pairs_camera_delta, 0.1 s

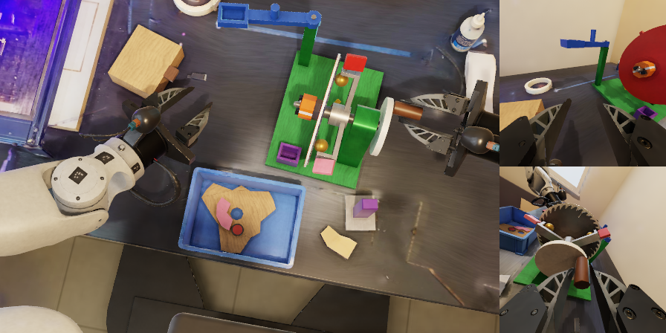R 245 -89 956, -84 -34 42, 24 -93 -29, 30. L -87 -115 1019, 63 -61 49, 76 61 -22, 48. Camera 1068, 0 -23 -97

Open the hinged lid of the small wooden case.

R: position x=+0 y=+0 z=+0 grip=-1 | L: position x=-4 y=+6 z=+8 rotation rx=-2.3 ry=-3.6 rz=-7.4 grip=+1
